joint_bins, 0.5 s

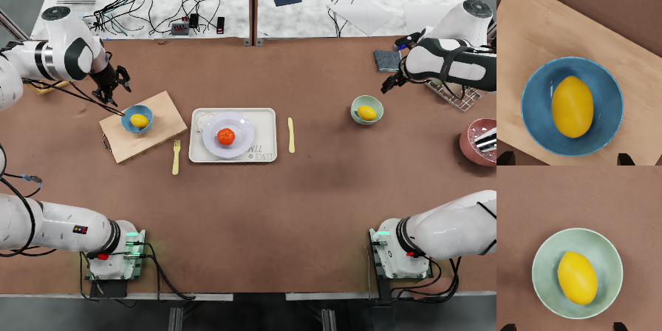R joints 25 -9 -23 -136 1 135 -23, 511 -498 242, 13 6 -99, 43 -90 0, 68. L joints -10 -5 7 -134 1 129 -62, 493 504 223, 1 0 -100, 85 -53 1, 71. Camera -97 20 1040, 36 1 -93, 0 -100 -1

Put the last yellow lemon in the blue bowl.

done
